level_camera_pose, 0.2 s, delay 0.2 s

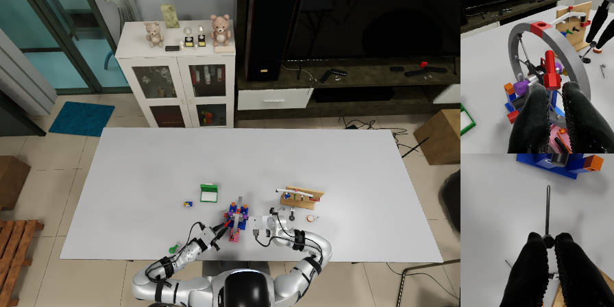R 150 1015 238, -18 95 25, -4 -26 96, 9. L -23 986 210, 75 17 64, 65 0 -76, 12. Camera 1169, 0 87 49, 100 0 0
R538754310482595525496474596009 L494747303575517564565500424012

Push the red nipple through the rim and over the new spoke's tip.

R529752312463592517511486598000 L494747303575517564565500424000
